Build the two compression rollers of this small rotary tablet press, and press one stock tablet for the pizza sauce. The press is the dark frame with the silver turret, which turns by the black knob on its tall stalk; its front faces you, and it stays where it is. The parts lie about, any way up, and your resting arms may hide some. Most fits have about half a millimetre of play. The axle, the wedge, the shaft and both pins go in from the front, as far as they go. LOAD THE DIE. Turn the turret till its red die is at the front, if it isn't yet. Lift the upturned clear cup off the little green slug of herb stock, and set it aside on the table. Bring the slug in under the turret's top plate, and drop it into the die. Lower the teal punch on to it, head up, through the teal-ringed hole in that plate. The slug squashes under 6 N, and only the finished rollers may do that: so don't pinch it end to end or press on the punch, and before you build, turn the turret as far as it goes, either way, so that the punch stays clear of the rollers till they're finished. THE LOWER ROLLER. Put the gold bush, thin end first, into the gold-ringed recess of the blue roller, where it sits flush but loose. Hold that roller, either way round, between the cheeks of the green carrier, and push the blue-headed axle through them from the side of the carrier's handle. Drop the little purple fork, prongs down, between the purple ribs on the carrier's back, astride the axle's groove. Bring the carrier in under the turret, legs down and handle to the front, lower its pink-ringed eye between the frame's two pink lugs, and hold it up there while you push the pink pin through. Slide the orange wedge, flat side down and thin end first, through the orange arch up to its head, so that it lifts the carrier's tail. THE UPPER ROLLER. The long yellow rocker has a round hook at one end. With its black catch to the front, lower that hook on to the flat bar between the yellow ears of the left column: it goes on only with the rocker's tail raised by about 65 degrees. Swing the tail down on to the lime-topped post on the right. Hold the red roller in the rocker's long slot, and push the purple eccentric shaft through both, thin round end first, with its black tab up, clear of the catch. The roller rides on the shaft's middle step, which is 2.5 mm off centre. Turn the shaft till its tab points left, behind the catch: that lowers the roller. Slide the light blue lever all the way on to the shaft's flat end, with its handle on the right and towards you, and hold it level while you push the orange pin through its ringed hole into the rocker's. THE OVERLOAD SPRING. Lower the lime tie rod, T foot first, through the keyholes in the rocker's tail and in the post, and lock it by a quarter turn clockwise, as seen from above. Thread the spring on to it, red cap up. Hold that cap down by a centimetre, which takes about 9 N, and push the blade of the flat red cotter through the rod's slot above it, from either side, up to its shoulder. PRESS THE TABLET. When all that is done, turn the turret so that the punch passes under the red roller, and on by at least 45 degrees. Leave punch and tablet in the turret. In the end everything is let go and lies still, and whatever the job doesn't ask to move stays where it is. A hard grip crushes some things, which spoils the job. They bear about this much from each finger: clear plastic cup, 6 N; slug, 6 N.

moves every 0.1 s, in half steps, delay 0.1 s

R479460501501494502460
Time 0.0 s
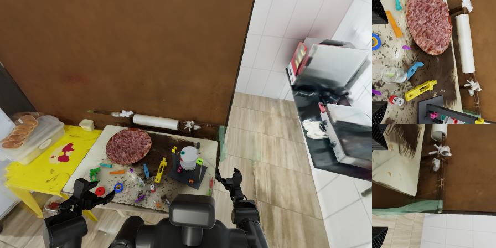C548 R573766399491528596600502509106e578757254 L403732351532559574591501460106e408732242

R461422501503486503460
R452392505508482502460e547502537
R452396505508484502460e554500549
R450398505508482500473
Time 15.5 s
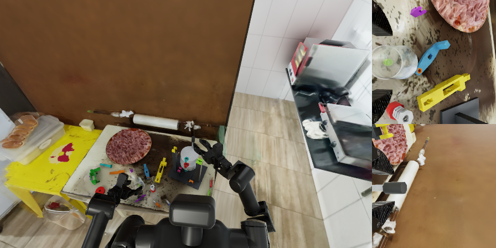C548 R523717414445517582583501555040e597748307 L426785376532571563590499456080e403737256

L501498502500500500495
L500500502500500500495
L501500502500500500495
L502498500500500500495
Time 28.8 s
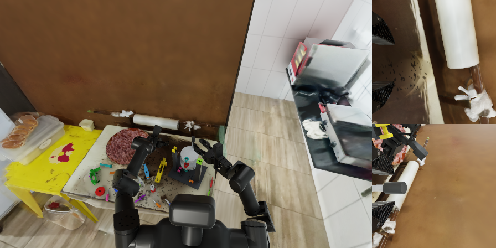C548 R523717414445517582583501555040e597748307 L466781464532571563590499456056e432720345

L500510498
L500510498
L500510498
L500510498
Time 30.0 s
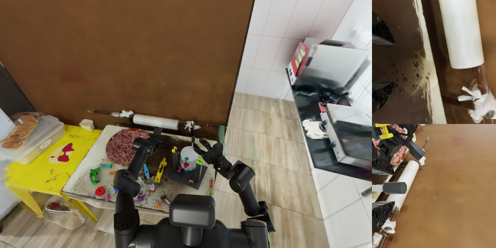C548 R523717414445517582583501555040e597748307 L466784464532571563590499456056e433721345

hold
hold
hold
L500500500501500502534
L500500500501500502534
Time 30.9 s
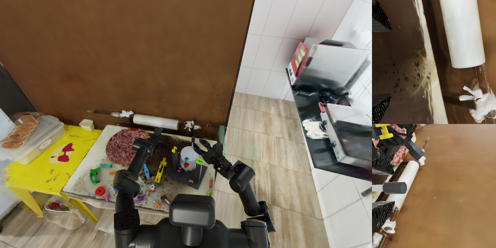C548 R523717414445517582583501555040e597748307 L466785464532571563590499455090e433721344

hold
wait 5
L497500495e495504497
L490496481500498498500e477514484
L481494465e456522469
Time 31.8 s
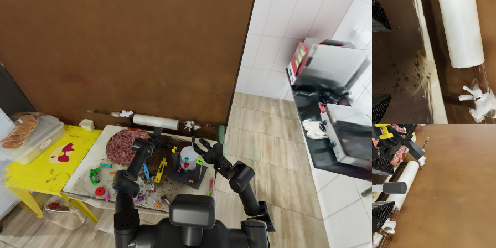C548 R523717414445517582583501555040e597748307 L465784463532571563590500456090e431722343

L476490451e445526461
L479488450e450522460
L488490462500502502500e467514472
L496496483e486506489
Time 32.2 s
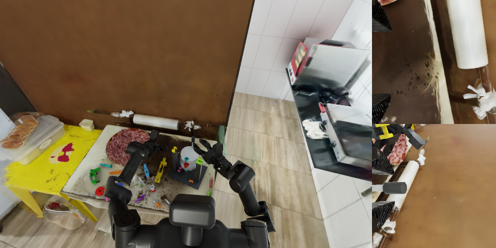C548 R523717414445517582583501555040e597748307 L461782454531571563590499456090e422726337

L503498497
hold
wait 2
L497504495500500498500e497504495
L486510482499498494500e484512480
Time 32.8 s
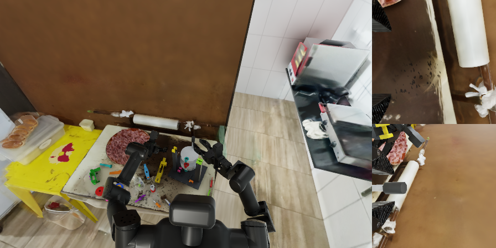C548 R523717414445517582583501555040e597748307 L461782453531571563590500456090e420727335

L467518464498494489500e470522462
L449522447496490489500e456530441
L434520429498488489500e446532424
L425512417500488490500e437526407
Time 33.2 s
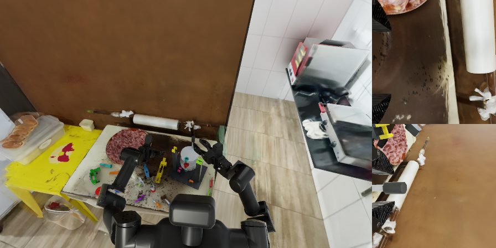C548 R523717414445517582583501555040e597748307 L454785445533569564591493460090e414731326

L417502407499490494500e431516398
L420486401500492498500e432500394
L429472399501496502500e434486394
L445466399503502507500e437472399
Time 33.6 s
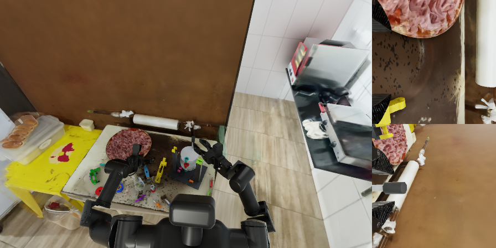C548 R523717414445517582583501555040e597748307 L438783426532568566593489466090e401733307

L467460402502506509500e445460411
L490460409502510511500e452454425
L506464421501512513500e460452443
L515470434500512510500e470456460
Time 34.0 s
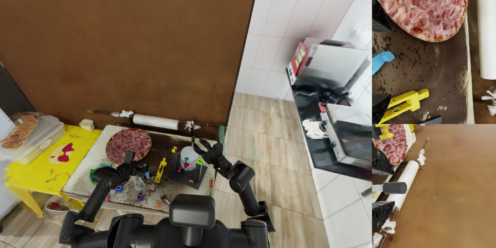C548 R523717414445517582583501555040e597748307 L433775407531569566592495462090e390726290

L520478449498512508500e480466473
L514488468499508506500e489478485
L505496487e496490493
hold
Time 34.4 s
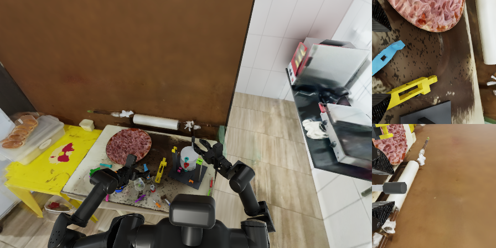C548 R523717414445517582583501555040e597748307 L436772399531571563590500456090e386719285

hold
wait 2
L501500496e502504492
L502502482501502496500e504510474
L498504463502502492500e505514450
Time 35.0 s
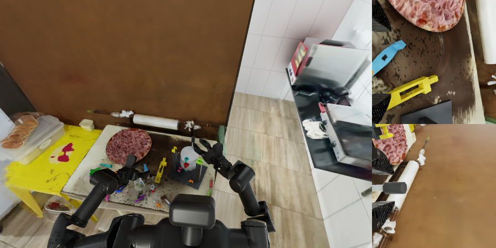C548 R523717414445517582583501555040e597748307 L436771398532571563589500455090e386720283

L488506444501500494500e508512428
L475506433e512506414
L461506427e511496408
L453504428499498504500e512486412
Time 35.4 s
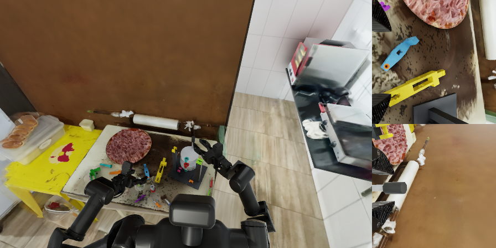C548 R523717414445517582583501555040e597748307 L433772387535569563589497454090e388721270

L457502439499496506500e510482428
L472500461499498506500e506486456
L486500482e502494482
L497500495
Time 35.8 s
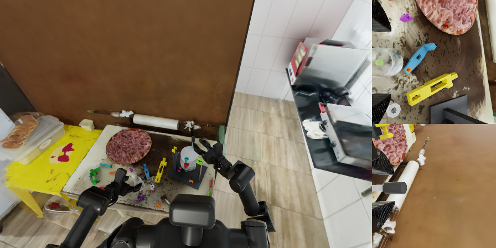C548 R523717414445517582583501555040e597748307 L426772377532571563590500455090e389719258

hold
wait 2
L501510504500500500495
L503518507500500500495
L504520511500500500495
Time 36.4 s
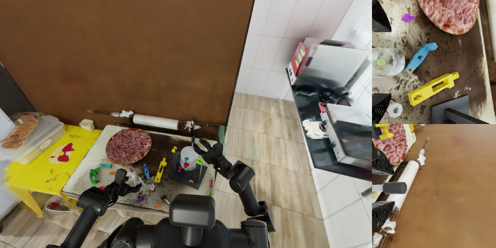C548 R523717414445517582583501555040e597748307 L426774376531571563589500455088e389719258

L504518511
L504516511
L502512509
L503510507500500498495
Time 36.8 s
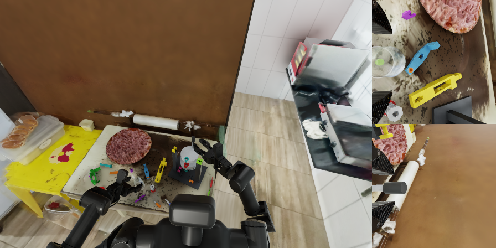C548 R523717414445517582583501555040e597748307 L427777378531571563589500455085e389719260

L502510509500500500495
L502512509
L502508509
L501508506
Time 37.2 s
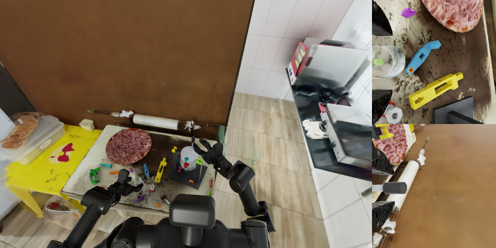C548 R523717414445517582583501555040e597748307 L427780379532571563589500455080e389720261

L501506506
L501506506
L499504506
L499504506
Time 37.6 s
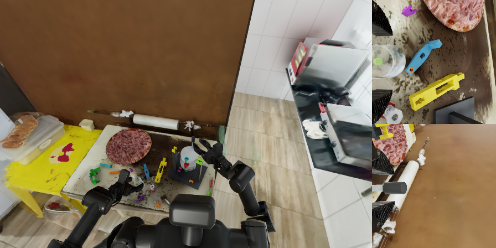C548 R523717414445517582583501555040e597748307 L428781379532571563589500455080e389720262

L501504506
L501504506
L501502506
L499502506
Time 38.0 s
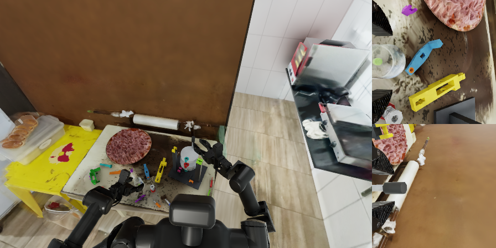C548 R523717414445517582583501555040e597748307 L428783380532571563589500455080e389720262

L499502506
L499504506
L501504506
L501504506
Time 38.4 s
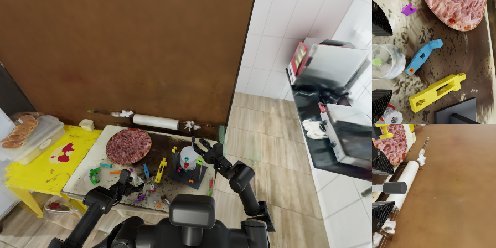C548 R523717414445517582583501555040e597748307 L428783380532571563589500455080e389720263

L501504506
L499504506
L499502504
L499502504
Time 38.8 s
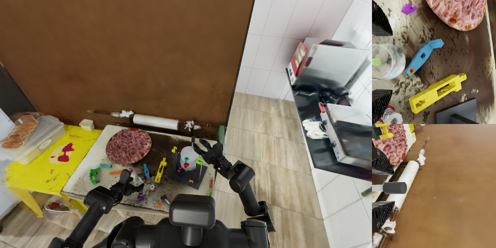C548 R523717414445517582583501555040e597748307 L428785381532571563589500455080e389721264

L499500504502498500495
L499498504502498500495
L501498502500500498495
L501498502500500498495
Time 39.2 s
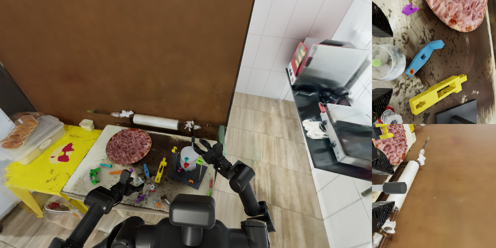C548 R523717414445517582583501555040e597748307 L428785381531571563590500456076e389721263

L499498504500500500495
L500500502500500500495
L500500500500500500495
L500502500500500500495
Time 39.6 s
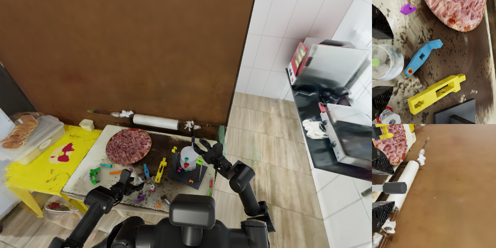C548 R523717414445517582583501555040e597748307 L428785382531571563590500456070e389721264

L500500500500500500495
L500500500500500500495
L500500500500500500495
L500500500500500500495
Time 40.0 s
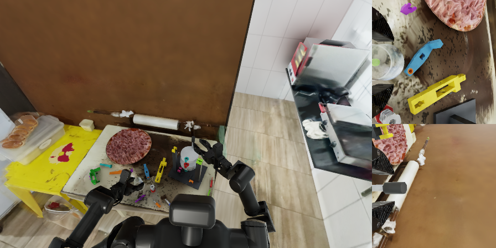C548 R523717414445517582583501555040e597748307 L428785382531571563590500456064e389721264

hold
hold
hold
hold
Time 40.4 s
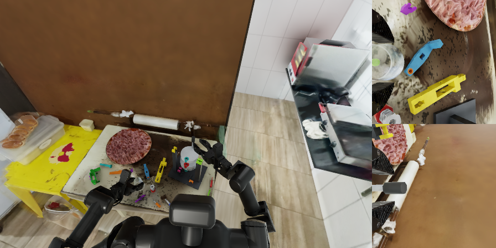C548 R523717414445517582583501555040e597748307 L428785382531571563590500456060e389721264

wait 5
L500500500500500500495
L500500500500500500495
hold
hold
hold
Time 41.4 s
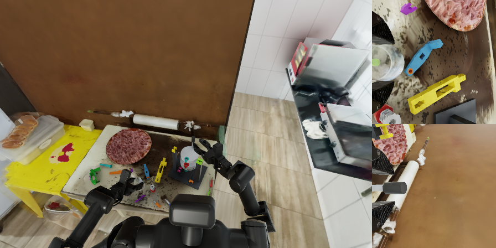C548 R523717414445517582583501555040e597748307 L428785382531571563590500456056e389721264

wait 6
L500488500
L500476500
L500468500
L500472500
L500472502
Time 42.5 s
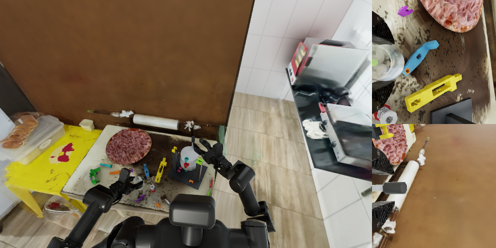C548 R523717414445517582583501555040e597748307 L428780382532571563590500456056e388720264

L501470502
L501466504
L503468507
L501478506
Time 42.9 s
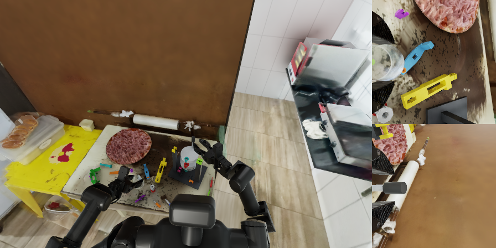C548 R523717414445517582583501555040e597748307 L428775382532571563590499456056e388720265

L503478507
L504474509
L505468513
L505468513
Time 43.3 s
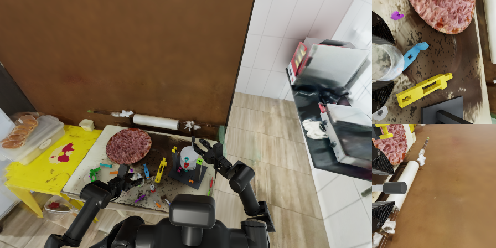C548 R523717414445517582583501555040e597748307 L429771383532571563590499456056e387719267

L504476509
L501486506
L500494502
hold
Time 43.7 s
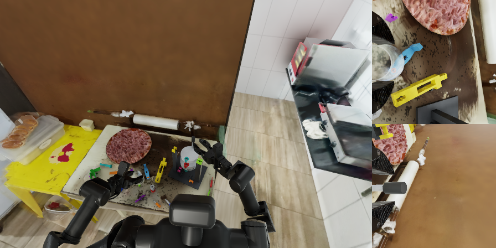C548 R523717414445517582583501555040e597748307 L429767384531571563590500456056e386719269

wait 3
L505500503e499502504
L511500513500500498500e501506515
L523502526501500494500e501512529
L528502539502502492500e503514542
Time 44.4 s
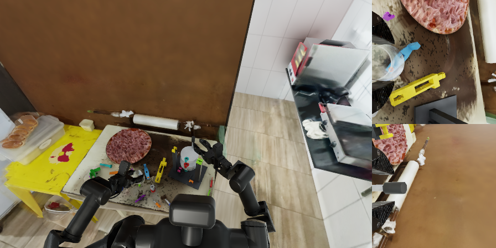C548 R523717414445517582583501555040e597748307 L431767386532570563590499456056e387720271

L536500549500502492500e503514556
L540498557499502494500e503512566
L539496560e504506571
L536494560e504500571
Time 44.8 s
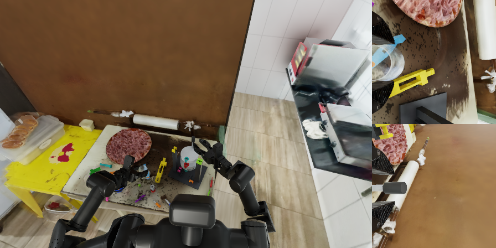C548 R523717414445517582583501555040e597748307 L438767396536569563589495455056e387722282

L530494558e505494569
L522492556e504486564
L513490552499500504500e503482560
L503490548501500506500e504480554
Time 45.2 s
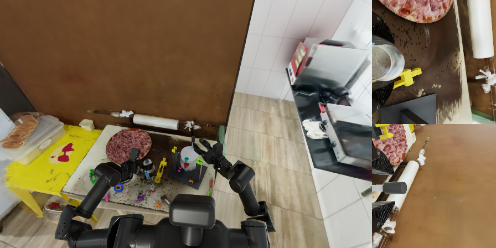C548 R523717414445517582583501555040e597748307 L444766407536569563589495455056e388720295

L499492539501500506500e503480542
L495494530501498506500e501482531
L495494519e502488519
L498498508e500496508
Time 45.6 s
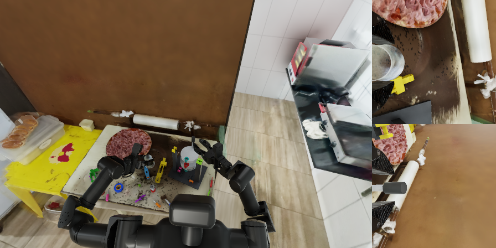C548 R523717414445517582583501555040e597748307 L444764414533570563589498455056e388717303

hold
hold
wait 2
L496502507e503504505
L494506525499496496500e511512515
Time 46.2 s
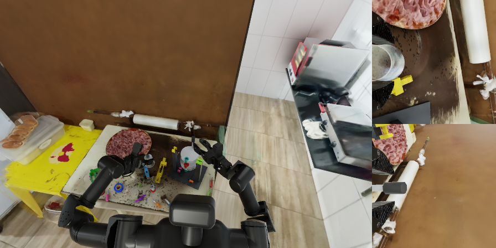C548 R523717414445517582583501555040e597748307 L443764415533570563589499455056e389717304

L497512551500492492500e522522530
L499520574501490488500e535530545
L508526588501490488500e546532558
L521530597500492490500e558528571
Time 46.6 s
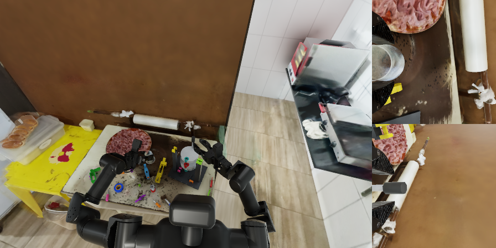C548 R523717414445517582583501555040e597748307 L442768426533569565591494460056e394721311

L538530601500496492500e567520581
L551528600e576508587
L562522596498502500500e580494588
L568514588499506504500e585482587
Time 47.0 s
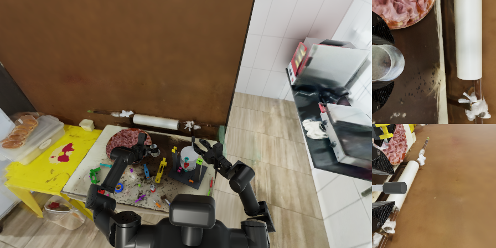C548 R523717414445517582583501555040e597748307 L450775446534568565592489462056e408724326

L566502577501508506500e580472578
L559496563500508510500e573468566
L549490552501508513500e565466554
L539486538502506509500e551470538
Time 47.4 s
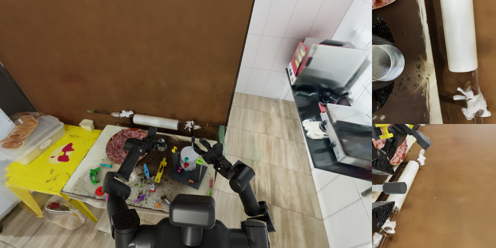C548 R523717414445517582583501555040e597748307 L462776460534570563590495458056e423720341

L520490521501504506500e530480521
L506494510e512490509
L503496505
hold
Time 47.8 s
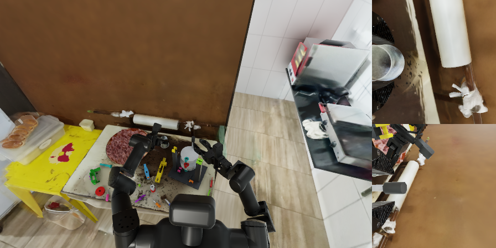C548 R523717414445517582583501555040e597748307 L465775464533571563589498455056e429716345

hold
hold
hold
hold
L502508500
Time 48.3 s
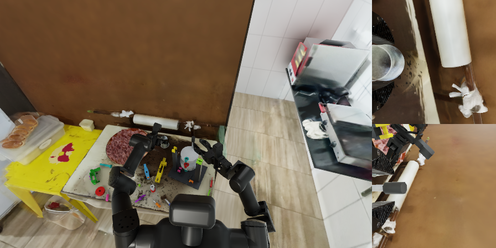C548 R523717414445517582583501555040e597748307 L466775464533571563589498455056e429716345

L500516500
L500520498
L499522496
L501518496
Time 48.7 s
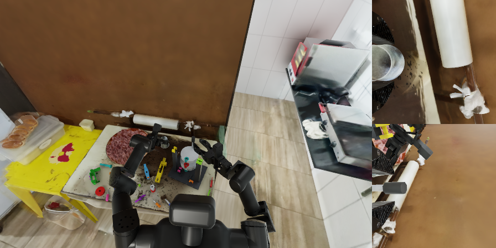C548 R523717414445517582583501555040e597748307 L466777464533570563589498455056e429717345

L500518498
L500516498
L501516496
L501514496
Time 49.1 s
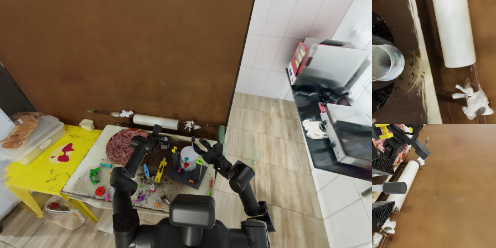C548 R523717414445517582583501555040e597748307 L466779464533571563589498455056e430718345

L500514498
L500512498
L500512498
L500510498
